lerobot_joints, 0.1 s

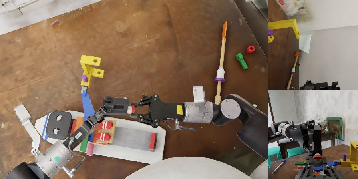R joints -30 38 -5 -118 39 -13 43, 297 -71 222, 44 89 14, 90 -43 -10, 21. L joints 8 27 10 -124 -128 47 26, 325 3 252, 34 -93 -13, -4 -15 99, 59. Camera 154 5 979, 25 -12 -96, -44 -90 0
{"right_j1.pos": -29.6, "right_j2.pos": 38.3, "right_j3.pos": -4.9, "right_j4.pos": -117.9, "right_j5.pos": 39.3, "right_j6.pos": -12.6, "right_j7.pos": 43.0, "right_grip.pos": 31, "left_j1.pos": 8.0, "left_j2.pos": 27.4, "left_j3.pos": 9.6, "left_j4.pos": -124.4, "left_j5.pos": -127.6, "left_j6.pos": 47.4, "left_j7.pos": 26.4, "left_grip.pos": 84}

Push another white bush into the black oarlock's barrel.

{"right_j1.pos": -29.7, "right_j2.pos": 38.4, "right_j3.pos": -4.7, "right_j4.pos": -118.3, "right_j5.pos": 39.3, "right_j6.pos": -12.7, "right_j7.pos": 42.9, "right_grip.pos": 0, "left_j1.pos": 8.0, "left_j2.pos": 27.4, "left_j3.pos": 9.6, "left_j4.pos": -124.4, "left_j5.pos": -127.6, "left_j6.pos": 47.4, "left_j7.pos": 26.4, "left_grip.pos": 25}
